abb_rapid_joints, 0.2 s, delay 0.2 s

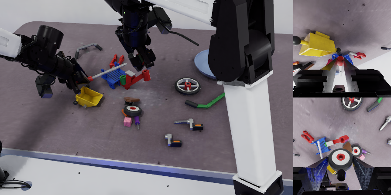R joints 48 114 112 -72 10 103, 319 11 169, 29 10 -95, -79 -54 -30, 55. L joints -12 85 41 -5 15 -138, 354 182 61, 55 -39 -74, 77 59 26, 16. Camera -250 -122 550, 74 13 -66, 17 -99 -1
T_ROB_R: MoveAbsJ [47.7,114.3,112.4,-71.6,10.2,102.8], vmax, fine, tool0;
T_ROB_R: g_MoveTo 55.4;
T_ROB_L: MoveAbsJ [-11.8,85.5,41.2,-5.1,15.1,-138.4], vmax, fine, tool0;
T_ROB_L: g_MoveTo 15.7;

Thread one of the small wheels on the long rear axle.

T_ROB_R: MoveAbsJ [40.6,120.8,118.9,-67.1,-0.8,92.9], vmax, fine, tool0;
T_ROB_R: g_MoveTo 42.4;
T_ROB_L: MoveAbsJ [-13.5,84.3,39.1,-0.5,13.7,-140.0], vmax, fine, tool0;
T_ROB_L: g_MoveTo 0.0;
